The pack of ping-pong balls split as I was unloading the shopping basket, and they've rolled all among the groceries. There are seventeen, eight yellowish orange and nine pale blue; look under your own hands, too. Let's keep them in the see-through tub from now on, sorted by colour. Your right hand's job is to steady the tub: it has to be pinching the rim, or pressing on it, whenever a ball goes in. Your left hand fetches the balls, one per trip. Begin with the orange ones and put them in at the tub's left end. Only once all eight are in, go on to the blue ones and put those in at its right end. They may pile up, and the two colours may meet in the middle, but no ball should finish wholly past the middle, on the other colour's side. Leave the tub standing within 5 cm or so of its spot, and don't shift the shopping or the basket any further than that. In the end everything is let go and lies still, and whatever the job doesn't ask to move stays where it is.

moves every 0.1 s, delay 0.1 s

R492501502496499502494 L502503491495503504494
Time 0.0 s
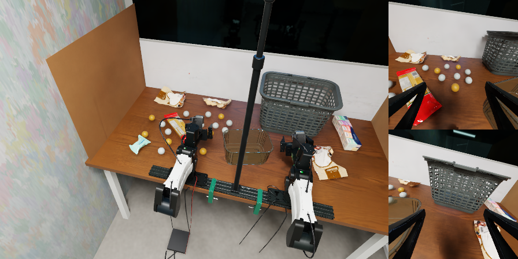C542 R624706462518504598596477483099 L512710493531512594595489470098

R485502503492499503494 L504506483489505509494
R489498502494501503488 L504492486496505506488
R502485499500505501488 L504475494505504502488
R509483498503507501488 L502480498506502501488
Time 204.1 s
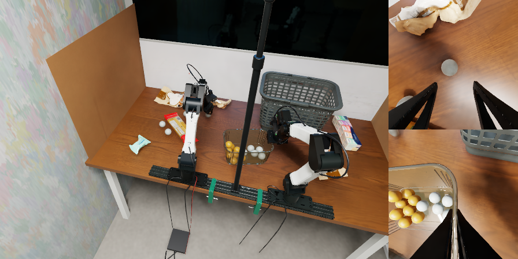C542 R601729477488585551599513503007 L522741556526591533573503431060

R501503498 L499514512
R501503498 L500516509
R500503498 L502512509
R500503498 L503508509
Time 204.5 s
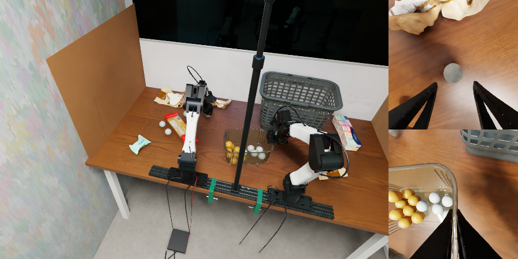C542 R601729477488585551599513503007 L522746560526591532573503432060

R500503498 L503509506
R501503498 L503509506
R501503498 L504509506
R500503498 L504507503
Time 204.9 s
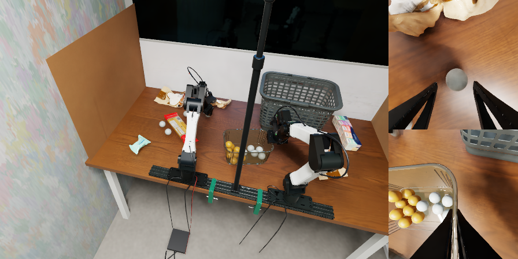C542 R601729477488585551599513503007 L522750562526591532573503432060

R500503498 L504506502
R500503498 L505506503
R501503498 L505507503
R501503498 L505507502
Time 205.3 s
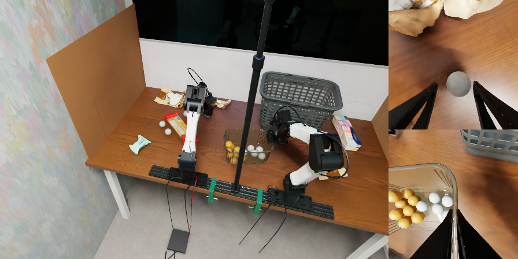C542 R601729477488585551599513503007 L522752563526591533573503432060

R500503498 L504505501
R500503498 L504502501
R500503498 L504500500
R501503498 L504500500
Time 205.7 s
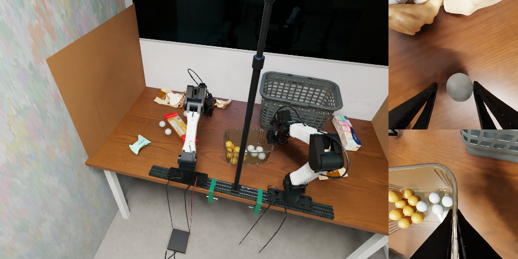C542 R601729477488585551599513503007 L522753564526591532573503432060

R501503498 L504500500500499500494
R501503498 L502501500500499500494
R500503498 L502501500500499500488
R500503498 L502501499499499500488
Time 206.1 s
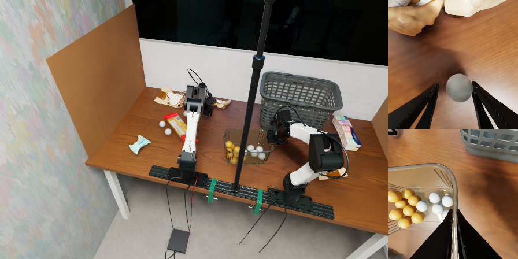C542 R601729477488585551599513503007 L522753564526591533573503432052

R500503498 L502502498499499500488
R501503498 L501501499499500500488
R501503498 L500501499499500501488
R500503498 L499501499500500501488
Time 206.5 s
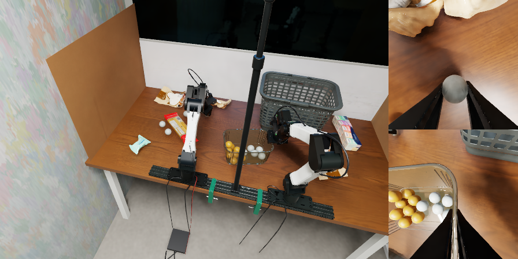C542 R601729477488585551599513503007 L523753564527591533573503432035

R500503498 L500501499500500501488
R500503498 L499501499500500500494
R501503498 L499501499500500500494
R501503498 L500501499500500500494
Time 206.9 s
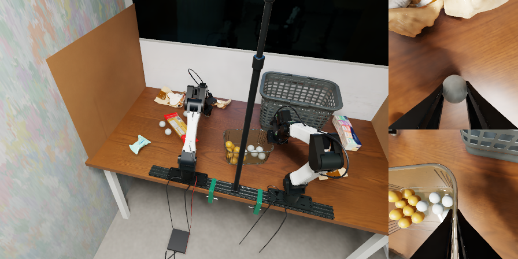C542 R601729477488585551599513503007 L523753564526591533573503432033

R500503498 L500501499500500500504
R500503498
R501503498 L499501498
R501503498 L500501498
R500503498 L499501498
R500503498 L500501497
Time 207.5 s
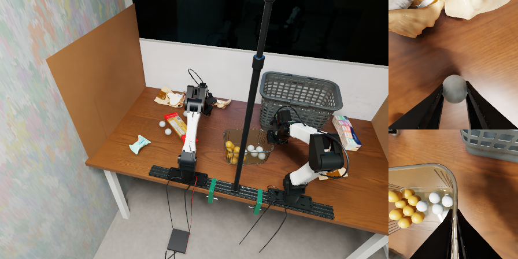C542 R601729477488585551599513503007 L523753564526591533573504432033

R500503498 L504486491
R501503498 L508470484
R501503498 L515454472
R500503498 L522439469
R500503498 L527431466505500499500
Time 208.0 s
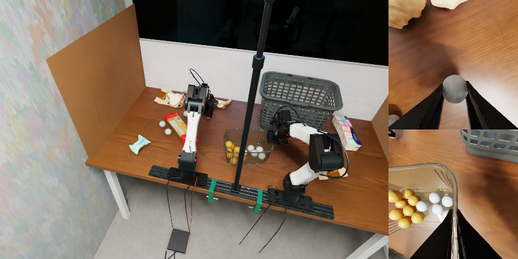C542 R601729477488585551599513503007 L525750556525593528573501432033

R500503498 L529433463506499499500
R501503498 L525449463505498499500
R501503498 L521462466503497499500
R500503498 L517469468502497499500
